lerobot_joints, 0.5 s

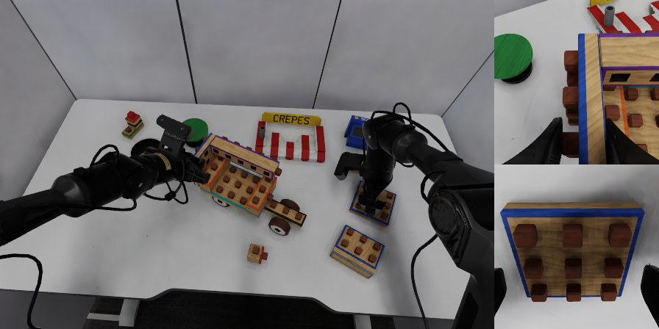R joints 8 124 -89 -15 69 -53, 393 -298 45, -11 -24 -96, 92 -39 -1, 98. L joints -24 91 -52 4 9 -3, 389 137 153, 64 -29 -71, -41 -91 0, 27. Camera 20 -8 695, 56 4 -83, 7 -100 0
{"right_j1.pos": 8.1, "right_j2.pos": 124.1, "right_j3.pos": -89.3, "right_j4.pos": -15.1, "right_j5.pos": 68.6, "right_j6.pos": -52.7, "right_grip.pos": 99, "left_j1.pos": -24.3, "left_j2.pos": 90.8, "left_j3.pos": -52.0, "left_j4.pos": 3.9, "left_j5.pos": 9.5, "left_j6.pos": -2.5, "left_grip.pos": 27}

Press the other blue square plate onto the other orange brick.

{"right_j1.pos": 8.1, "right_j2.pos": 123.7, "right_j3.pos": -88.7, "right_j4.pos": -14.7, "right_j5.pos": 67.6, "right_j6.pos": -52.8, "right_grip.pos": 99, "left_j1.pos": -24.3, "left_j2.pos": 90.8, "left_j3.pos": -52.0, "left_j4.pos": 3.9, "left_j5.pos": 9.5, "left_j6.pos": -2.5, "left_grip.pos": 0}
